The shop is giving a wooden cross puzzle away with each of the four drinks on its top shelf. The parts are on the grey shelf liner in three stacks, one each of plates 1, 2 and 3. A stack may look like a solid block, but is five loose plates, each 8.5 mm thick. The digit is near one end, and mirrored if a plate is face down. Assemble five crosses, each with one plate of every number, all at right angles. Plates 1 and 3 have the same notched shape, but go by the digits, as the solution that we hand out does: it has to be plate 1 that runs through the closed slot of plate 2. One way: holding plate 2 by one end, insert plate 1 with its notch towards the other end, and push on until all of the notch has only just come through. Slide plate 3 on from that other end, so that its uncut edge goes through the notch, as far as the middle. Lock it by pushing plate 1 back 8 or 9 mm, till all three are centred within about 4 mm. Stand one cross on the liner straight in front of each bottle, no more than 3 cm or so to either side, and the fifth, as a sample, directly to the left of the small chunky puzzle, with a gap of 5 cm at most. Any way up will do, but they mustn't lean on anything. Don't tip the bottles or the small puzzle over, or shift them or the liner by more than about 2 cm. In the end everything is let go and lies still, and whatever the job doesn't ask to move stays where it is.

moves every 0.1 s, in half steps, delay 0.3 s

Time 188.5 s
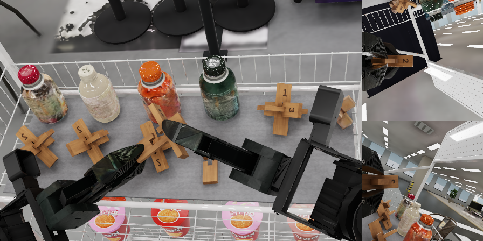C552 R470636350416497554522589539024e545609239 L460641345587464533478411460008e363610271

R483504492
R483504494
R481504494
R487502496
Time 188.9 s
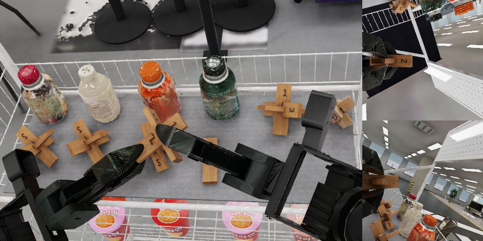C552 R467637349416497554522589539024e544610239 L460641345587464533478411460008e363610271

R489502493
R489502491
R491502491
R493500495
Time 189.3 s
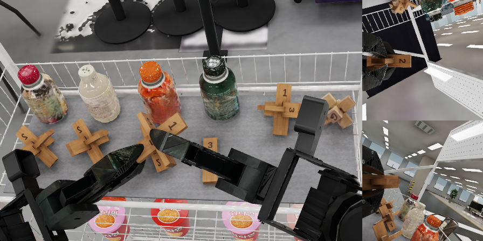C552 R465638348416497554522589539024e543611238 L460641345587464533478411460008e363610271

hold
hold
hold
hold
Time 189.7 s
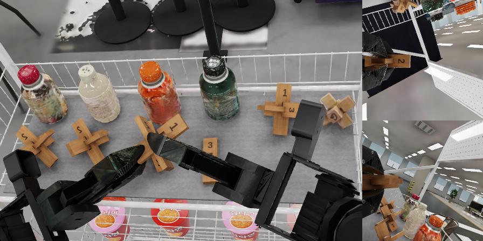C552 R464638347416497554522589539024e543611237 L461641344587464532478411461008e363610271

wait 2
R500498500500500500518
R500498500500500500518
R500498500500500500516
R502502502498500500508
R502502502
R504502503
hold
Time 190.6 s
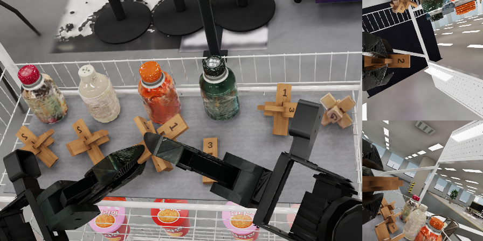C552 R463638347415497553521590539040e543611237 L461641344587464533478411460008e363610271

hold
R529498492
R556494485
R554502485500506488500
R534510485501508480500
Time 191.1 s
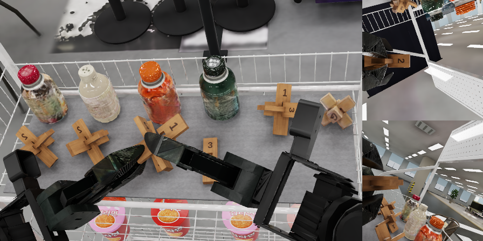C552 R464638347415497553521590539041e544611237 L461641344587464533478411460008e363610271

R512514484501512476500 L498504502513498508493
R505522491500516468500 L494506503526496517493
R494520487502514467500 L493506505533496520493
R498518488502514467500 L494502503533496520493
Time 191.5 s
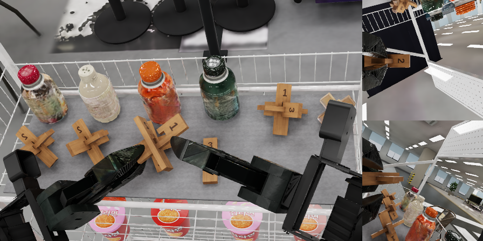C552 R474639345419506558533587537042e550608231 L461641344588464532479411459008e363610271

R499522490500516468500 L494504503533496522493
R497520492502516467500 L494504501533496522493
R497520494502514467500 L496502503533496520493
R497522496500514466500 L496502503533496520493
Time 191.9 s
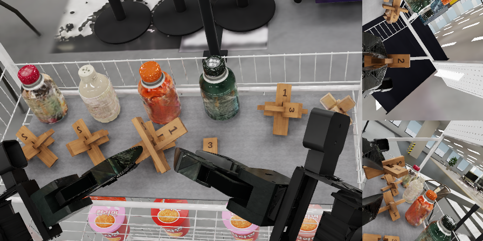C552 R475645344431526567558575531042e553608225 L459643345591471528494421439008e361609271

R498520502500514466500e480518499 L496504503533496520493
R493518505500514468500e472522504 L496504503533498520493
R497520510500516470500 L496504501533498520493
R498520512502514467500 L491504505533496522493
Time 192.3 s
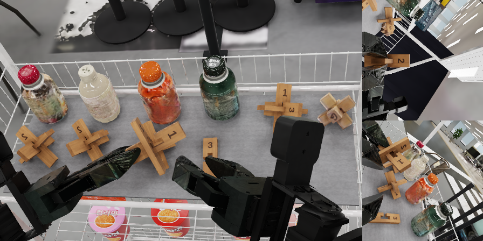C552 R477651344449542575579557522042e552609223 L458644346594479525507438422008e359607271

R498520516502514466500 L492506503533496522493
R498520518500514468500 L494502503533496520493e491500495
R499522522500516468500 L496504503533496520493e493500495
R503524524500516466500 L493504505533494518493
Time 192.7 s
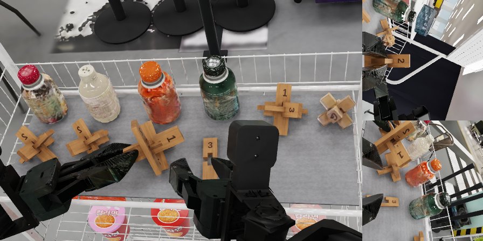C552 R478656347470552580593535512042e546613226 L456645347596488524518461410008e357606272

R499528522500514468500 L492504503533496520493
R503532524500512472500 L492506503531496520493
R500524512498506484500 L496500503518498512493
R499522508499502494500 L502500498511500507493
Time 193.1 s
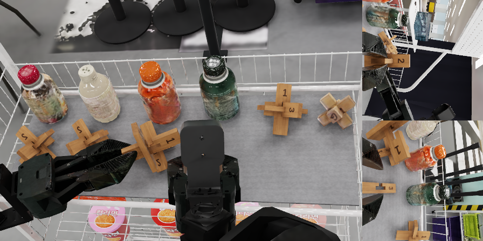C552 R480660351494557582599511500042e538616233 L455647347597497526525487404008e356605271

R501522510 L500500500511500507493
R499526506 L498500500511500507493
R501520506 L498500502509500505493
R499516506 L500500500507500505493
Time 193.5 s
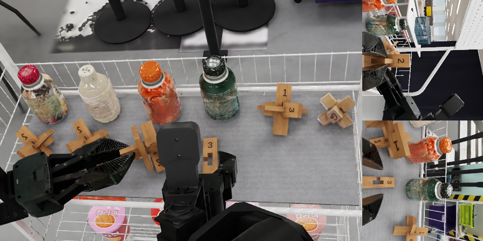C552 R480665354503557582600501495042e532617237 L454648348596501527527502404008e354604272

R499514504 L500502500507500505493
R499514504500500498500 L500500500506500503493
R499514506 L500500500506500503493
R499510504
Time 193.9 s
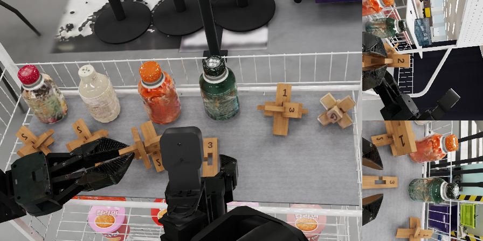C552 R480669356504557582600501495042e531618237 L454648348596504528528509404008e354603272

R500504502
hold
hold
hold
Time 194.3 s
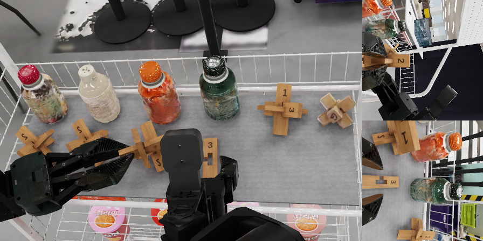C552 R480671356504557582600500495042e530618238 L454648348596504528528512405008e353603272

R498522500
R498542500
R501546496
R501536496
R500516498498502500460
R499508496498500500460
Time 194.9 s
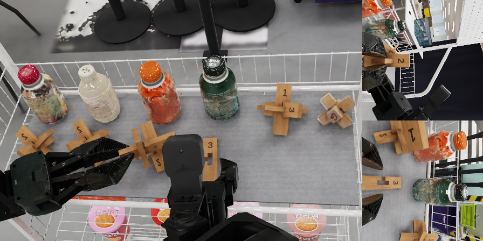C552 R480675357504556582600500495042e528619238 L454648348596504528527513405008e353603272

R500504498500500500467
R502502498500500500476
R499502496500500500476
R499502496500500500476
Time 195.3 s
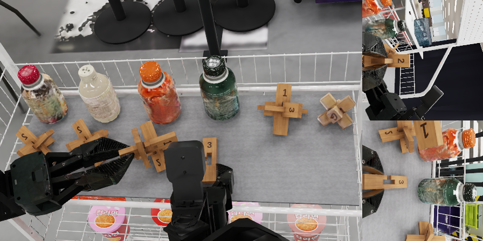C552 R480678357504557582600500495024e527619238 L454648348596504528527513405008e353603272

R500480498
R500456498
R500432498505496505490
R499420496507492509490
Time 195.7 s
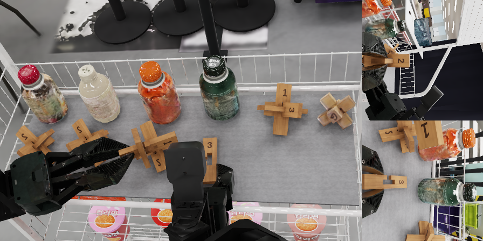C552 R480678356504557582600500495024e528619237 L454648348596504528527513405008e353603272

R501448494505496505490
R497448490507494509490
R497440480510488513490
R506432483512490513490
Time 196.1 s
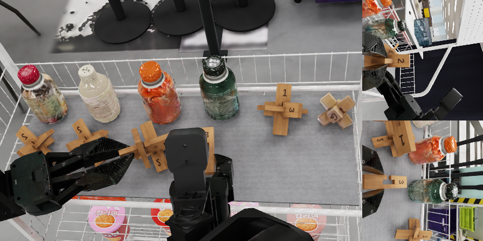C552 R480667355500555583600503498024e534617236 L454648348596504528527513405008e353603272

R493432481510488515490e532492466
R485430478512486517490
R491440481512490515490
R477446481510488517490
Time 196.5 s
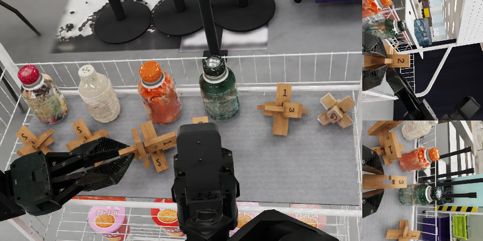C552 R479655352490550586599511505024e541615231 L454648348596504528527513405008e353603272

R463442479513486519490
R470452484512488515490
R468464486510490513490
R468470488508490511490
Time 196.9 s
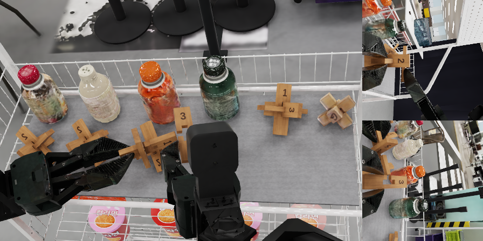C552 R475643348476541588596522516024e545614225 L454648348596504528527513405008e353603272

R468474488507492509490
R475478491505494507490
R477484491505494507490
R483484494505496505490
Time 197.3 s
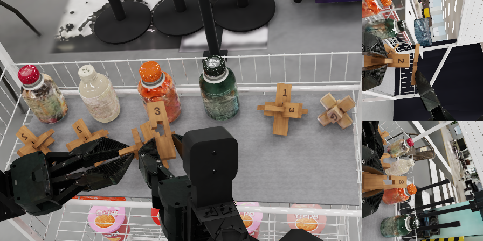C552 R468636345466532588592529525024e547613223 L454648348596504528527513405008e353603272

R487498496503496504490
R488504498503496504490
R490512499503498504490
R488512500503498504490
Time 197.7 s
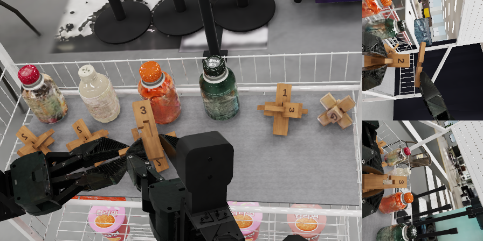C552 R465633343461528588590532529024e546614222 L454648348596504528527513405008e353603272

R488512498501498504490
R494508499
hold
hold
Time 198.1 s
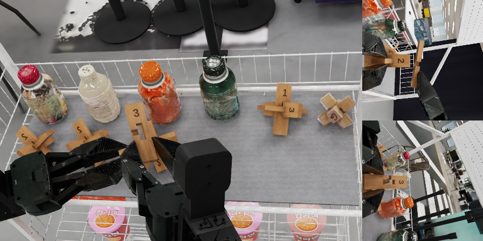C552 R462635343459526587589534532024e545615221 L454648348596504528527513405008e353603272

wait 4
R500506502504500501490
R500510502506498501490
R500516500
R494506503
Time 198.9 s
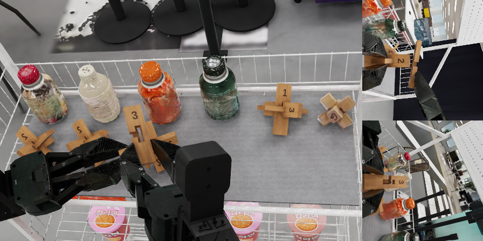C552 R462635343458524588588534532024e544615221 L454648348596504528527513405008e353603272

R489500506
R487498506
R487498506
R489496506
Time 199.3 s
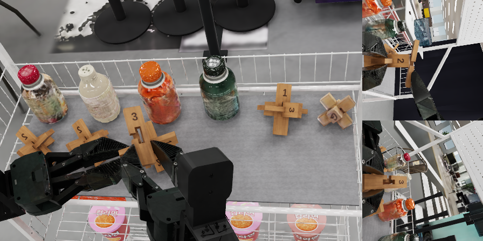C552 R461637344457523588588534534024e543616221 L454648348596504528527513405008e353603272

R492498503498500484490
R498498502498500466490
R498496500497500460490 L502498498
R496496501495502460490 L502498498
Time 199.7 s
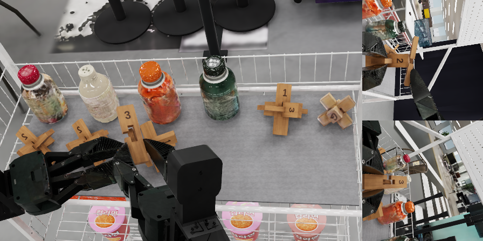C552 R459637345458524588589532533024e542616223 L453648349596505529528513405008e353603272

R496500501495504460490
R496500501495502460490
R498500500498500482490
R500498502500498502490e499504494 L498502502
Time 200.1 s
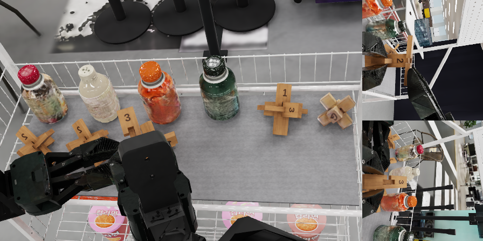C552 R459638345469538587595508530024e542615230 L453648348596504528527513405008e353603272

R506504499 L498504500
R506508499497500504490
R502512502497500504490
R504516503495500505490
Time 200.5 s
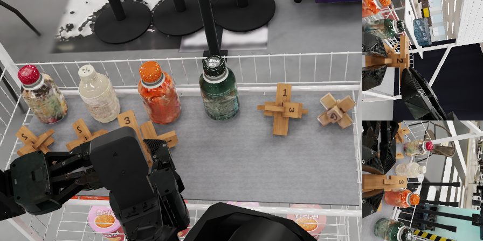C552 R459639344473543586595498530024e540614235 L454648348596504528527513405008e354603273

R504516503495500505490
R503512504497500504490
R502510502
R502504502
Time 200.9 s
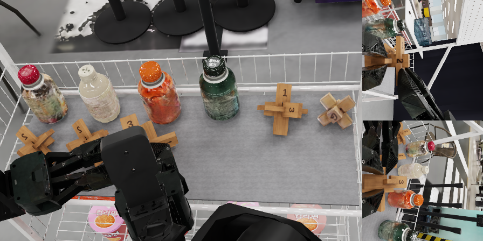C552 R459641345471544585595502531024e540615234 L454648348596504528527513405008e353603272

hold
hold
hold
R500506500499500504490
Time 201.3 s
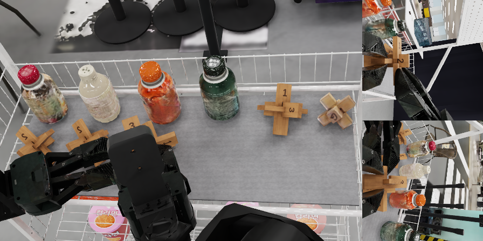C552 R459642345470545584595504531024e540615233 L454648348596504528527513405008e353603272

R500512500497500510490
R500510498497500506490
R506506499
R508502503
R510502503
R512502500
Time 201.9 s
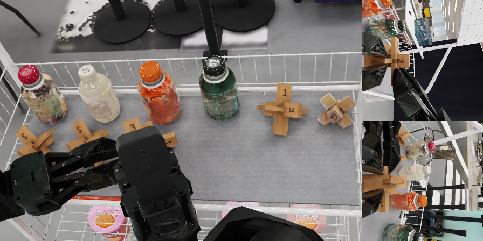C552 R459644345468545584595509531024e540615232 L453648348596505528527513405008e353603272

R510502503
R505502505
R504504501502502498490
R504504497
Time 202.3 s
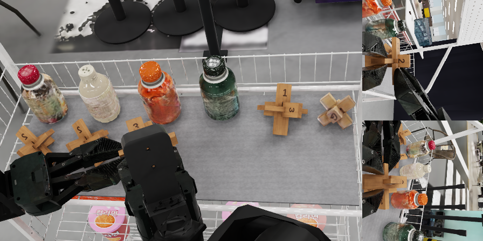C552 R460644345468545584595509531024e541615232 L454648348596505528527513405008e353603272

R502506498499502494490
R498506500497500490490
R498504500497500492490
hold
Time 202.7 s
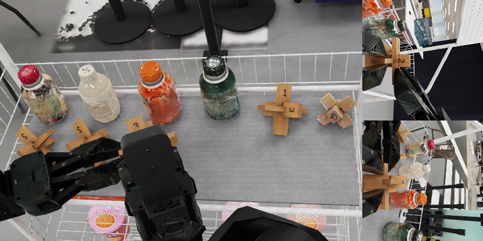C552 R460644345469544584595508531024e541615232 L454648348596505528527513405008e353603272

hold
hold
hold
hold
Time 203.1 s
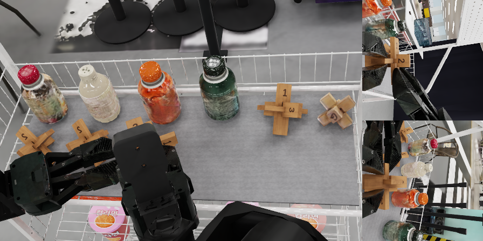C552 R460644345471546584595505530024e540615234 L453648348596504528527513405008e353603272

R498506500
R496510501497502496490
R496514501
R496514503
R498514502
R498508500502500502490
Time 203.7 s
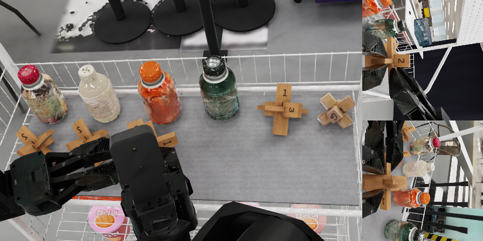C552 R460646346472548583596504529024e539615234 L454648348596504528527513405008e353603272

R498504500504500501490
R502502500
R510502501
R514502502502500502490
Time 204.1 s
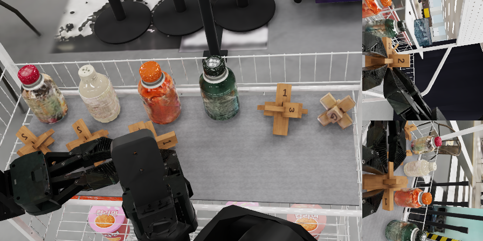C552 R460648346473547584596503529024e539615234 L453648348596504528528513405008e353603272

R517500504
R508498503
R502496502504500501490
hold
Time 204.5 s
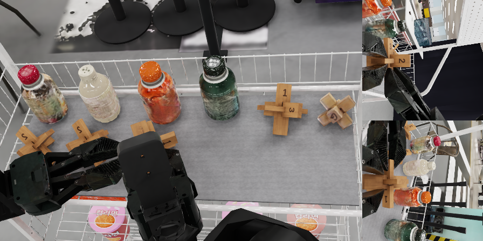C552 R461648346472546584595504530024e540615233 L453648348596504528527513405008e353603272

hold
hold
hold
R500500500500500500518
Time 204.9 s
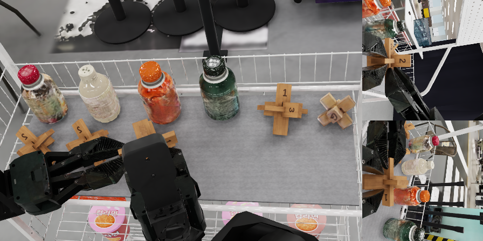C552 R462647347471544585595504530024e540615232 L453648348596504528527513405008e353603272

R500500500500500500518
R500500500500500500516
R500500500500500500508
hold
hold
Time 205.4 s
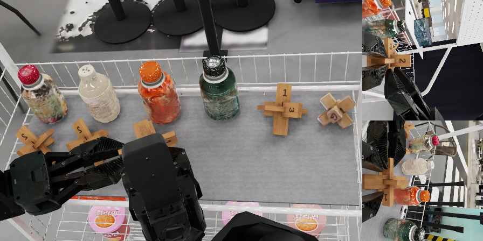C552 R462648347471544585595504530036e540615232 L453648348596504528527513405008e353603272

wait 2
R501494494
R503490490
R502488488
R504490487
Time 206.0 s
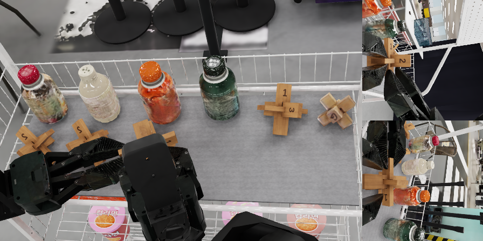C552 R462647346472544585595504530041e540615232 L453648348596504528527513405008e353603272

R504490485 L517498510508502515493
R504490485 L533494520516504528493
R502488486 L542476529520506528493
R502486486 L542480525520508528493
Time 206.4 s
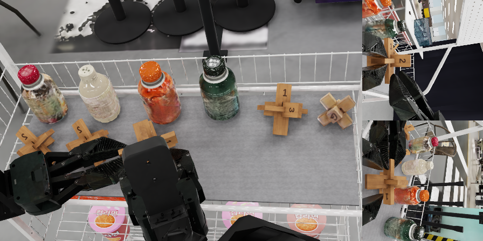C552 R463646344472544585595504530041e542614230 L454649348596507528527514405008e353602273

R502486486 L541490523518508530493
R504486485 L542490525518506530493
R504486485 L544498525520506530493
R504484483 L545502522520506530493
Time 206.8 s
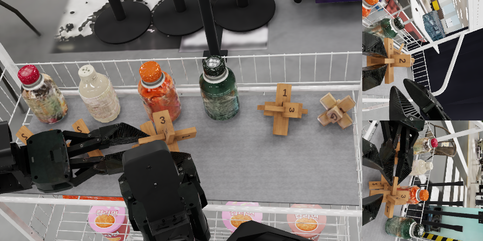C552 R463643341472544585595504530041e544614229 L461648353594524526518531407008e353595279

R504482483 L544512525518506530493
R504482483 L544516525518508530493
R504480481 L538522525518506530493
R506480481 L534526526518506530493
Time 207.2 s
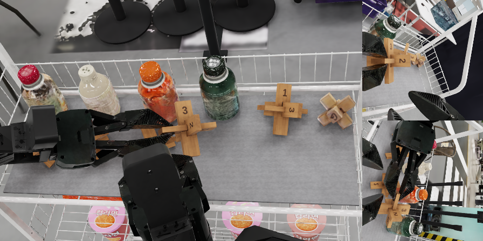C552 R464641338472544585595504530041e546613227 L470650358587542527505546411008e357589286

R506480481 L527532521513504521493e544506512
R504482483 L516534514508502513493e535516503
R500488488 L501530510503500508493
R501490490 L501522506
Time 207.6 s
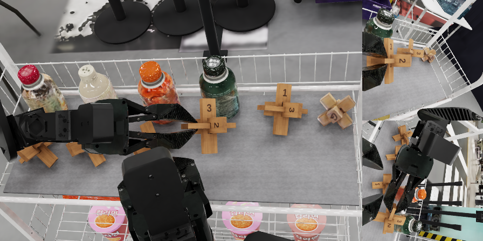C552 R466637335472544585595504530041e548612225 L478655362578555528490556418008e366586291

R503490490 L499522504
R503490492 L496526501
R501492494 L498520502
R501494494 L498514502
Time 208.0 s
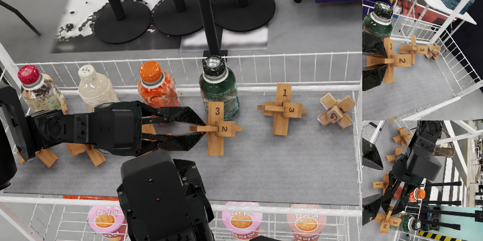C552 R466635333472544585595504530041e550611224 L479660364576558529487557419008e371589292

R501492492 L498512502
R503490490 L498512502
R503488490 L500514502
R503490492 L500512502
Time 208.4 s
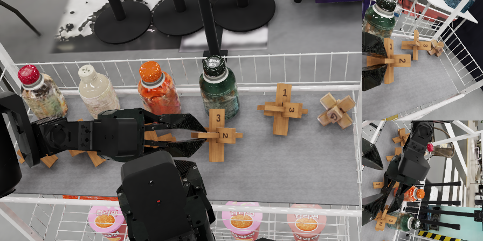C552 R467633331472544585595504530041e551610224 L479664363576558529487557419008e373590291

R499494494e497504494 L498506502500498500521
Re493506495 L498500502500498500521
L500498502500500500517
L498498502500500500507
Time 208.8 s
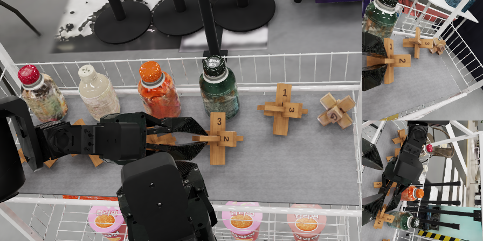C552 R467631330472544585595504530041e551609223 L479667363576558529487557419009e374591291

hold
hold
hold
hold
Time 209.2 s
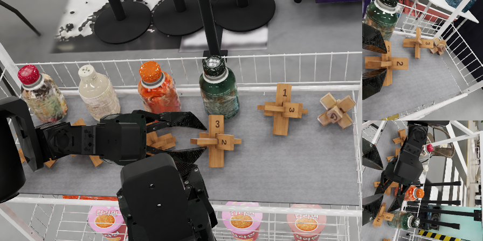C552 R467631329472544585595504530041e551610222 L479667364576558529487557419026e373591291

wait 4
L483484492
L464466485
L456460472499494494500
L460460457497488490500
L479480460495492495500
L482482458495490493500
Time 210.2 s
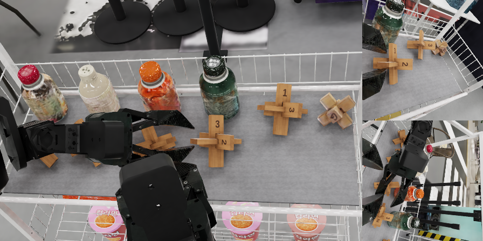C552 R467631329471544585595504530041e551610222 L473663362575558531489557419027e367589290

L471478451494482489500
L465486448495484491500
L474480443494486489500
L466478444492480487500
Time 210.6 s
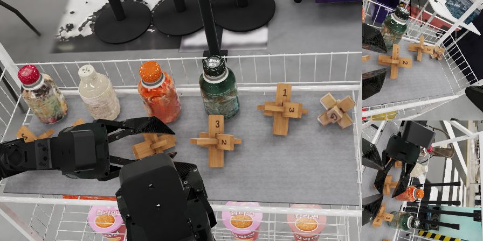C552 R467631329471544585595504530041e551610222 L466657355575555537500555417027e354587285

L469482450492482489500
L473480447492484489500
L465478446492480487500e453498450
L467484448495484491500e460500453
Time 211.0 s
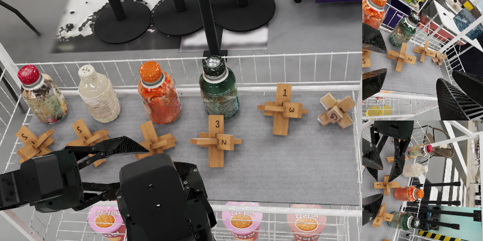C552 R467631329471544585595504530041e551610222 L458653346574551544516551415027e342586277

L469482446492484489500
L467478450492482489500
L470484454495484491500
L486490470497490494500
